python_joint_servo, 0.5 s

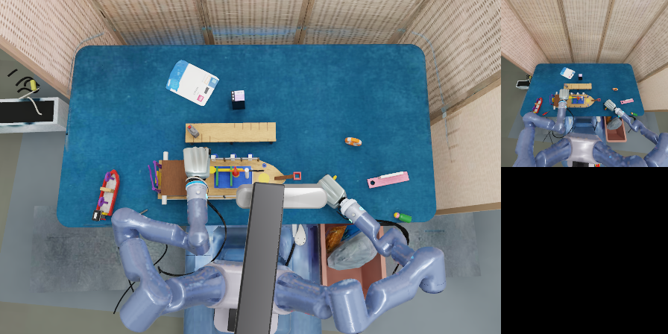R joints 15 -77 9 -79 59 -47 -201, 326 -250 13, -7 3 -100, 52 85 -2, 8, tips -31 88 127, -29 121 128, -28 83 92, -42 84 79, -72 98 93. L joints -47 -108 -37 -126 20 108 101, 373 176 173, 0 -13 -99, 100 5 -1, 39, tips 18 77 125, 15 138 128, 15 85 84, 29 85 71, 58 99 87. Camera 167 9 1422, 17 1 -99, 6 -100 0
right.servo_j([0.255, -1.346, 0.165, -1.376, 1.025, -0.820, -3.515])
right.gripper.move(0.008)
right.move_thumb(-0.031, 0.088, 0.127)
right.move_index(-0.029, 0.121, 0.128)
right.move_middle(-0.028, 0.083, 0.092)
right.move_ring(-0.042, 0.084, 0.079)
right.move_little(-0.072, 0.098, 0.093)
left.servo_j([-0.813, -1.885, -0.650, -2.207, 0.342, 1.886, 1.757])
left.gripper.move(0.039)
left.move_thumb(0.018, 0.077, 0.125)
left.move_index(0.015, 0.138, 0.128)
left.move_middle(0.015, 0.085, 0.084)
left.move_ring(0.029, 0.085, 0.071)
left.move_little(0.058, 0.099, 0.087)

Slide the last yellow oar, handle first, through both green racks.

right.servo_j([0.264, -1.185, 0.235, -1.600, 1.118, -0.825, -3.395])
right.gripper.move(0.000)
right.move_little(-0.072, 0.097, 0.093)
left.servo_j([-0.609, -1.748, -0.815, -2.216, 0.385, 1.420, 1.430])
left.gripper.move(0.030)
left.move_thumb(0.018, 0.078, 0.125)
left.move_index(0.015, 0.135, 0.127)
